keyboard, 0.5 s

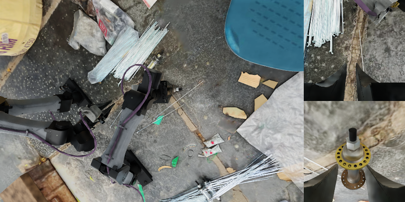R -194 737 -135, 0 100 -2, -6 2 100, 45. L -431 642 -194, 52 60 61, 75 2 -66, 16. Camera 758, -34 91 -24, 94 35 0

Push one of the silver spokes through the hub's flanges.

R> x45
